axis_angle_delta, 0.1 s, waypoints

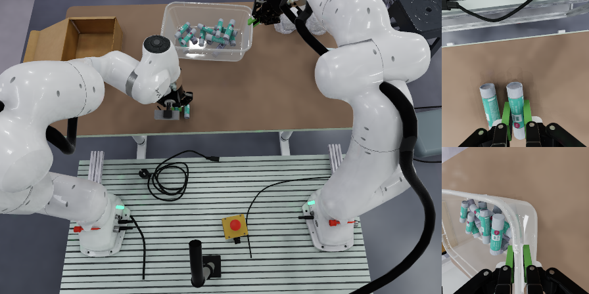R 664 -160 97, 6 64 -77, -7 -77 -64, 15. L 352 130 21, -1 0 -100, 0 100 0, 18. Camera -163 -17 1006, 34 -1 -94, -3 -100 0

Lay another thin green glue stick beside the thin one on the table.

right position: -0.1 -0.1 0.1; rotation: 0.98 0.17 0.09 0.3; gripper: 0.0
left position: 0.1 0.0 -0.1; rotation: 0.20 -0.94 0.29 0.2; gripper: 0.0
